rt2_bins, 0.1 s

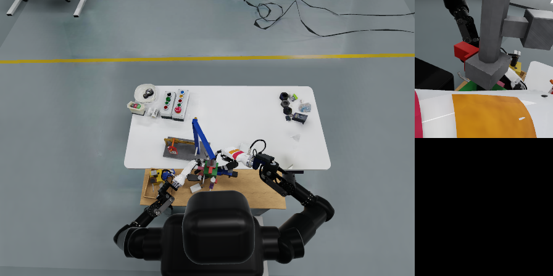R 343 -28 232, -38 84 -37, 88 46 13, 30, tips -71 111 181, -80 170 200, -69 120 144, -87 119 134, -108 124 126. L 332 15 158, -17 -97 16, 99 -17 2, 64, tips -1 129 174, 1 212 181, 17 144 132, 32 153 122, 53 161 116. Camera -15 8 1237, 44 1 -90, 1 -100 -1

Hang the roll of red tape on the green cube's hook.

0 126 132 126 128 128 128 157 128 128 128 128 128 128 128 128 128 128 128 128 128 128 128 128 128 128 128 128 128 124 128 128 128 128 128 128 128 128 128 128 128 128 128 128 128
